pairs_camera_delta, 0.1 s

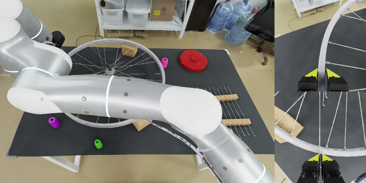R -364 49 687, -5 55 83, 80 52 -30, 4. L -404 -181 877, 9 27 96, 93 33 -18, 14. Camera 722, 4 -56 -83

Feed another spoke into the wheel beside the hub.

R: position x=+18 y=-22 z=+15 rotation rx=+0.0 ry=+0.7 rz=+0.9 grip=-4 | L: position x=+0 y=+0 z=+0 rotation rx=+0.0 ry=+0.0 rz=-0.1 grip=-14
